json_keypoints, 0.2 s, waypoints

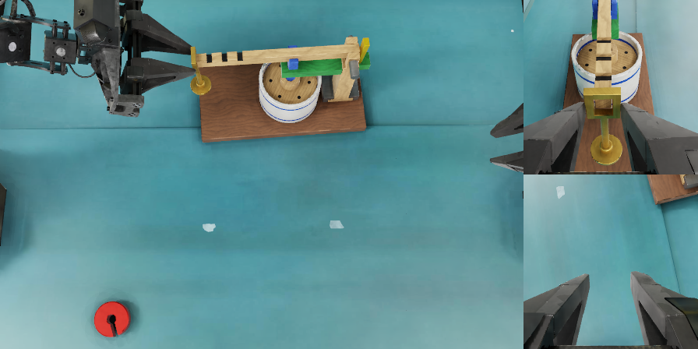R 54 -271 210, 10 60 -79, 99 -17 0, 25. L 190 102 151, 6 -92 -38, -100 -7 1, 24. Camera -157 4 837, 27 0 -96, 0 -100 0
{"right": {"points": [41.6, -342.6, 304.9, 31.6, -266.8, 209.6, 75.9, -274.5, 209.5]}, "left": {"points": [183.1, 213.1, 196.3, 168.3, 100.8, 150.9, 212.1, 103.8, 150.6]}}

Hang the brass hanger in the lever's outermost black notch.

{"right": {"points": [41.5, -342.4, 305.0, 31.0, -266.5, 209.9, 76.3, -274.4, 209.6]}, "left": {"points": [182.3, 209.8, 196.4, 179.6, 98.4, 150.9, 199.6, 99.8, 150.6]}}
